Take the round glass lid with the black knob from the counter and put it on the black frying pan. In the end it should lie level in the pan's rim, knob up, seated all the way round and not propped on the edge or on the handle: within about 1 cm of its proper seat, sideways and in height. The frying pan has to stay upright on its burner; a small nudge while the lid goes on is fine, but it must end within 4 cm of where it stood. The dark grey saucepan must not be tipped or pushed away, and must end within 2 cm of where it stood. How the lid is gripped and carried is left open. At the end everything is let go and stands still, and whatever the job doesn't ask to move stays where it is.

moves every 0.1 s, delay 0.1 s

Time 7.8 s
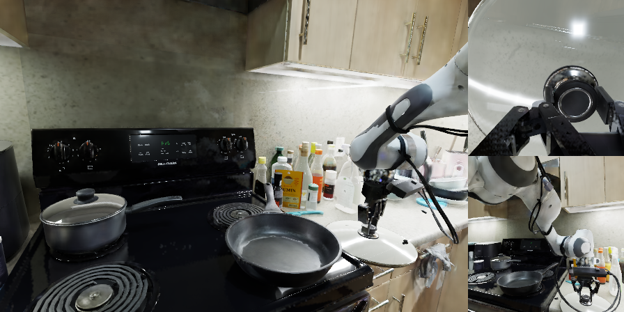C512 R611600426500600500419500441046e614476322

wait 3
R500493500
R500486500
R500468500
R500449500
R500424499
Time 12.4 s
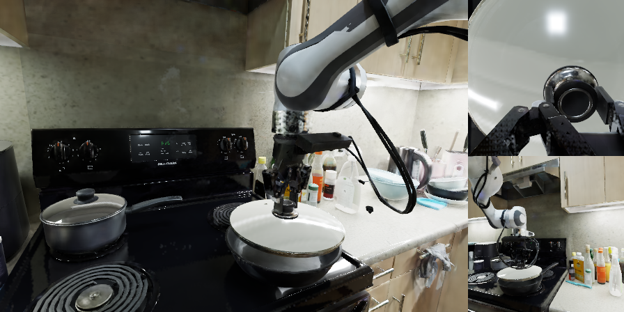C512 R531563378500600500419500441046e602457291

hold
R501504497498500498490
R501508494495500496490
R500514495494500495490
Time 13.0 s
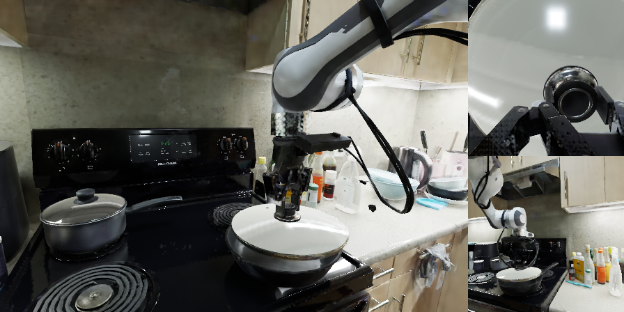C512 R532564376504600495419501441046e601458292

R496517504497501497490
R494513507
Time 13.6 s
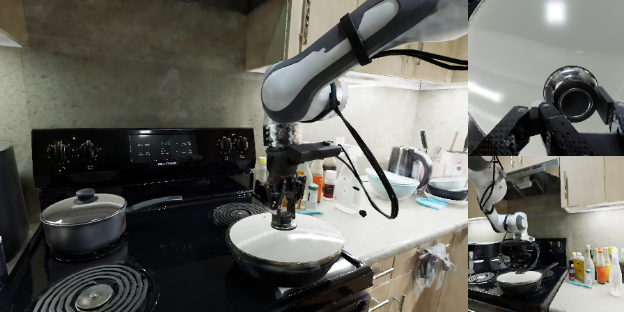C512 R531570378507599492419501441046e597461297

R496507503505501504490
R497511503506500505490
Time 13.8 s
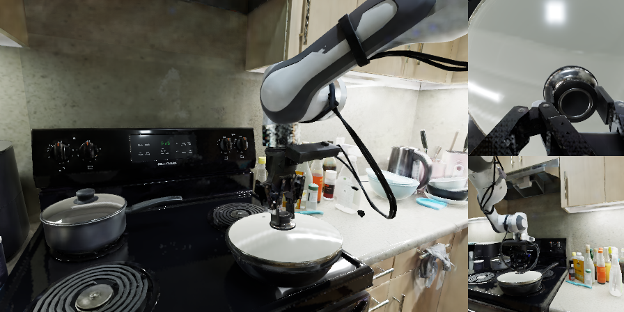C512 R530570379507600493419501441046e597462297

R499514500506500505490
R502510497504500504490
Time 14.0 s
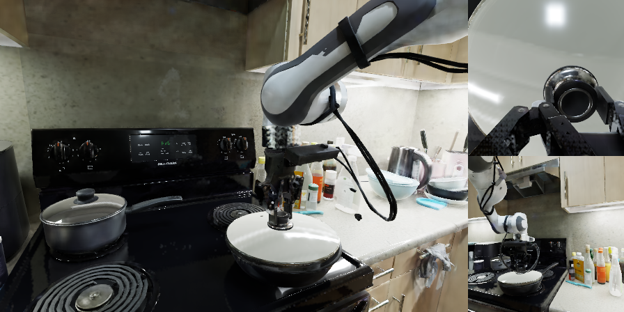C512 R529572380505600496419501441046e597462297

R503504496503500503490
R503501496502501502490
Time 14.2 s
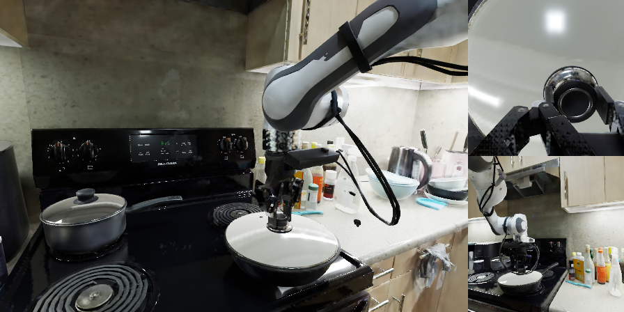C512 R529572380504600497419501441046e597462297

R503501496
R503501496
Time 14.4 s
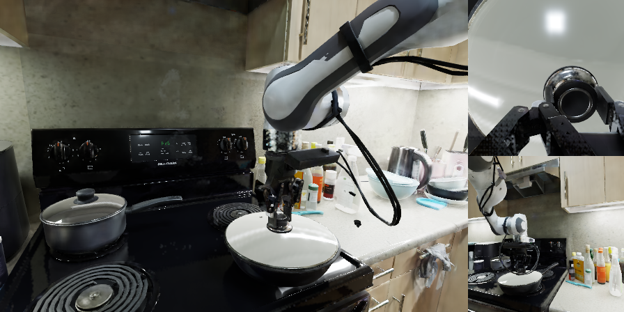C512 R529572380504600497419501441046e597461297

R503501496
R503501496
R503501496
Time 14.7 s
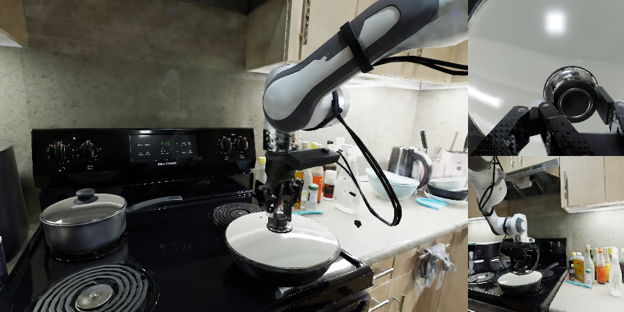C512 R529572380503600497419501441046e598461296

R503501497
R502501497
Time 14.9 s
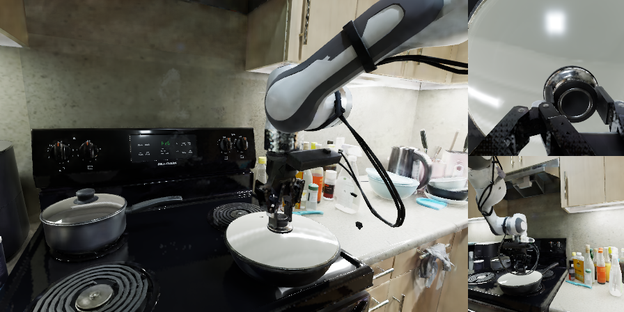C512 R530572380503600498419501441046e598461296

R501501498
hold
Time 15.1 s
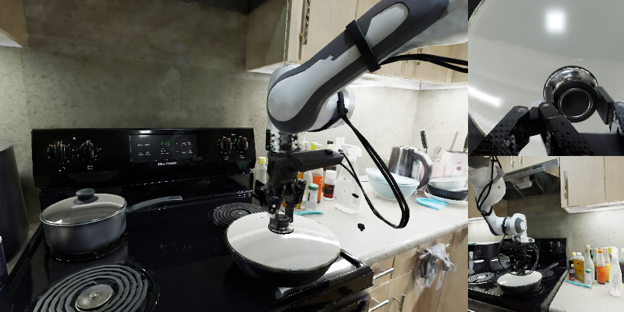C512 R530573379502600498419501442046e599460295

hold
hold
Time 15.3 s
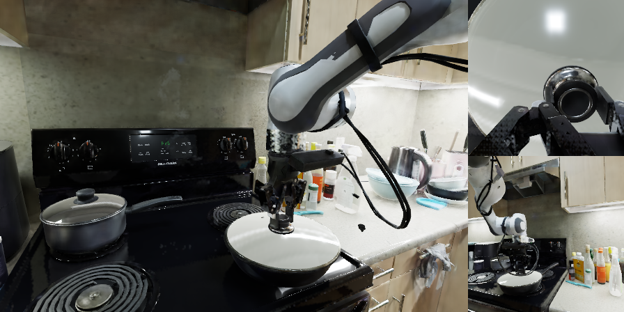C512 R530572379502600499419501442046e599460295

hold
R500500500500500500540
R500499500500500500540
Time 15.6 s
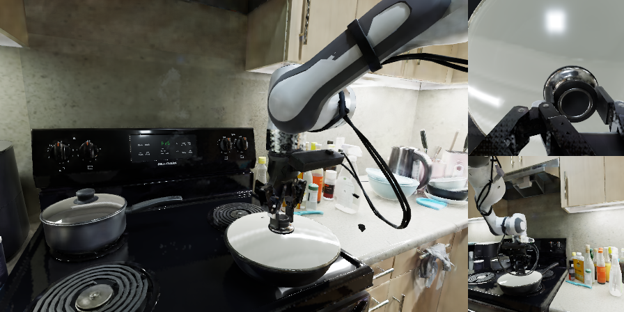C512 R530572379502600499419501442046e599460295

R500499500500500500540
R500499499500500500534
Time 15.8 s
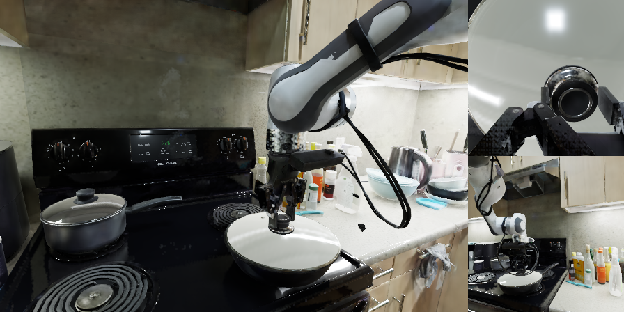C512 R530572379502600499419501442063e599460295

R500497499499500500524
R501495499499500500515
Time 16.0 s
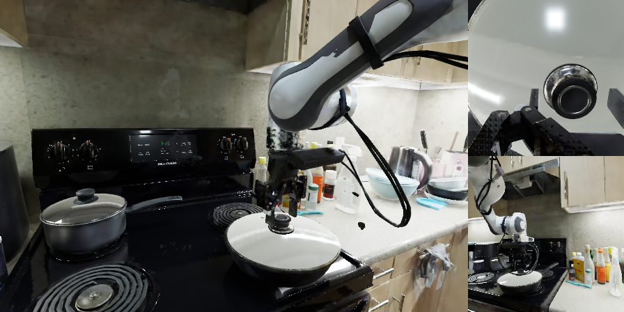C512 R530571379502600499419501442082e599460294

R501486498499500500505
R502477498
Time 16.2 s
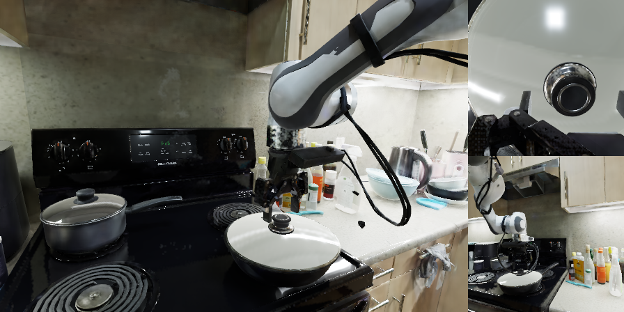C512 R530570380501600500419501442087e600459294

R503463495
R504452494
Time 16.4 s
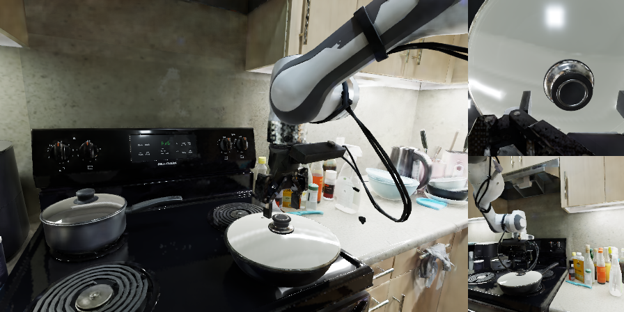C512 R530567380501600501419501442087e600458293

R506442491499499500500
R507436489
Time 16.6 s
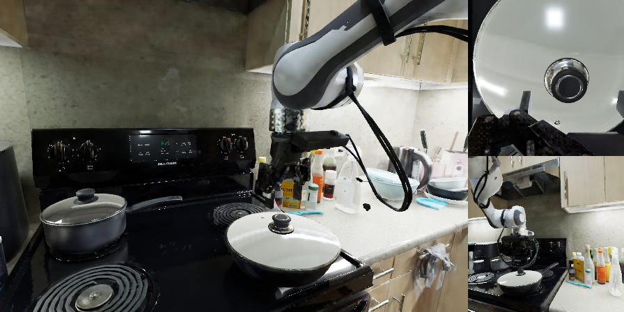C512 R530559379501600501419501442087e602457290

R509441487
R509448487498499500500
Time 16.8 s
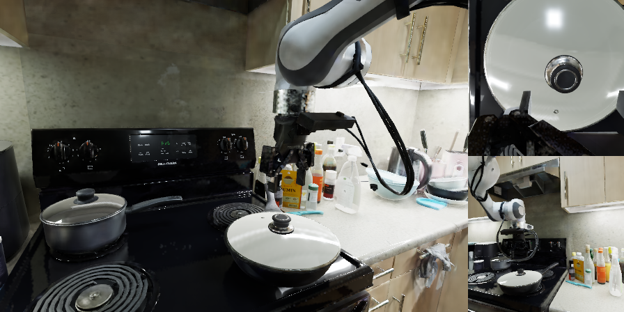C512 R532550378500600502419501442087e605454286

R506464489
R504477492
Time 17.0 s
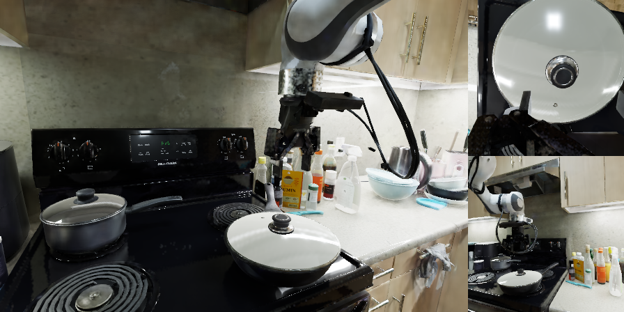C512 R534539375500600503419502442087e609452282

R501490496497499500500
R499498498496499500500
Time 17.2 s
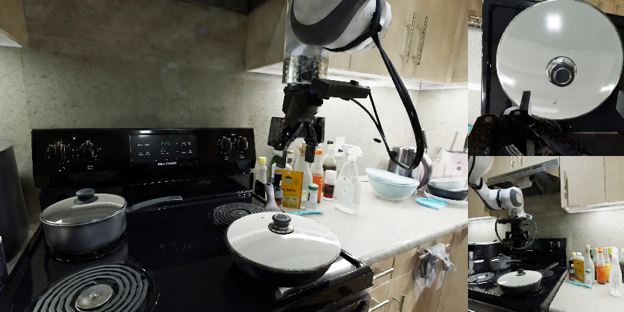C512 R534536374500600503419502442087e610452281

R498502499496499500500
R498503499496499500500
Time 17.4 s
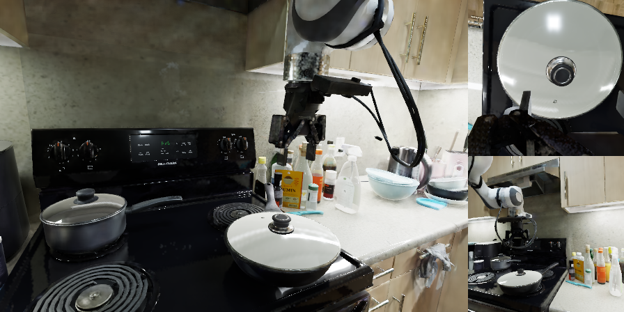C512 R535536374500600503418502442087e610452280

R497503499496499500500
R497503499496499500500
R497503501497499500500
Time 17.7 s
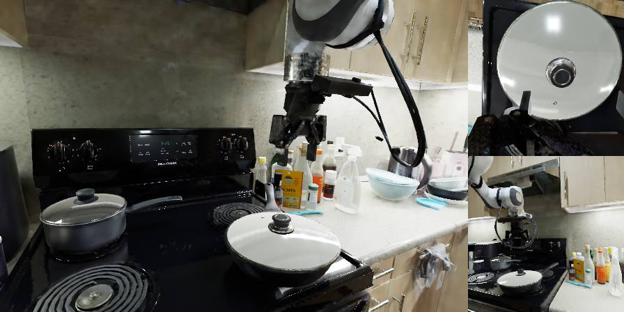C512 R535536374500600502418501442087e610452281

R496502503
R497502503
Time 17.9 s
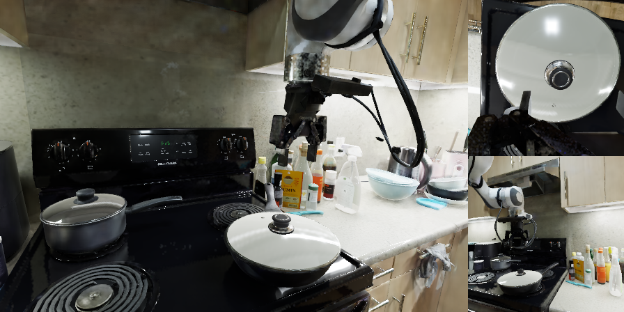C512 R535537374500600501418500442087e610452281

R497501502
R498500501
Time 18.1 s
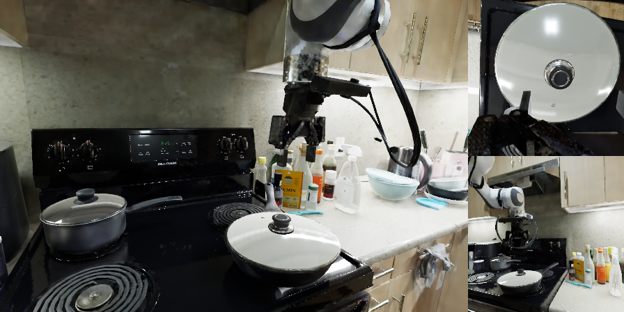C512 R534537374500600500419500442087e609452282

hold
hold
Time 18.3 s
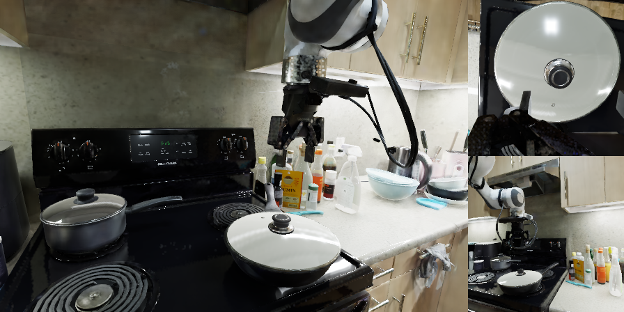C512 R534537374500600500419500442087e609452282

hold
hold
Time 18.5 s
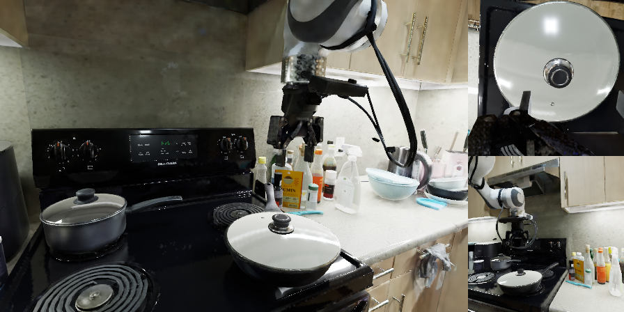C512 R534537374500600500419500441087e609452282

hold
hold
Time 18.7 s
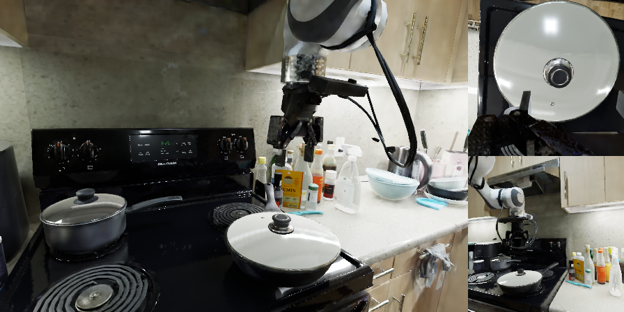C512 R534537374500600500419500441087e609452282

hold
hold
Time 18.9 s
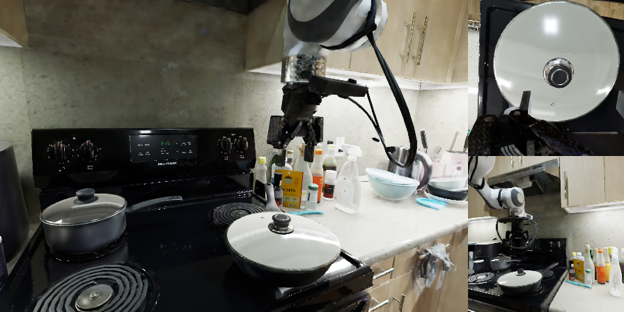C512 R534537375500600500419500441087e609452282

hold
hold
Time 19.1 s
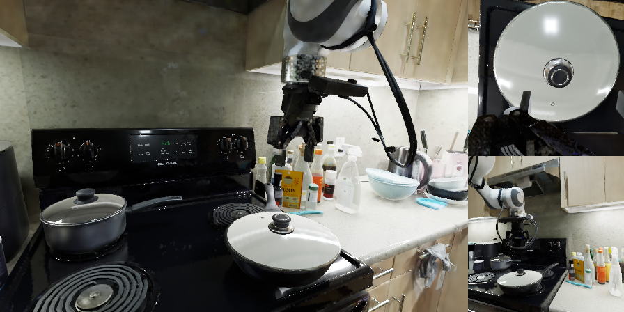C512 R534537375500600500419500441087e609452282

hold
hold
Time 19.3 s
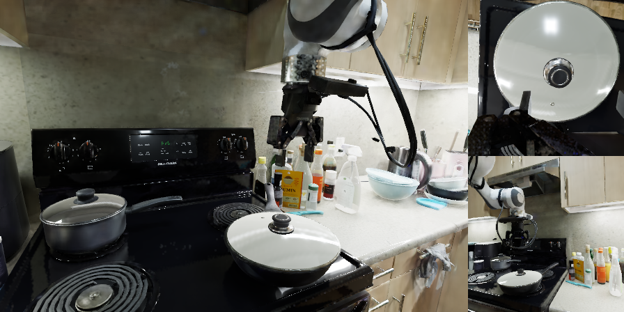C512 R534537375500600500419500441087e609452282

hold
hold
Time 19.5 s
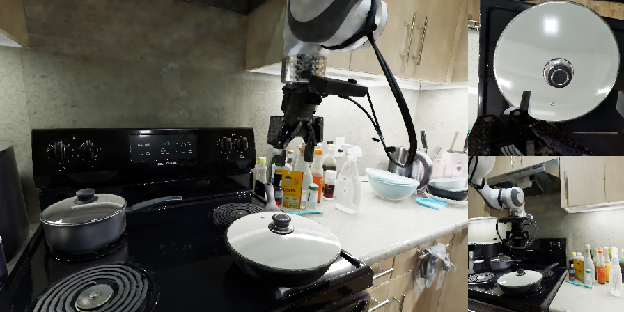C512 R534537375500600500419500441087e609452282

done
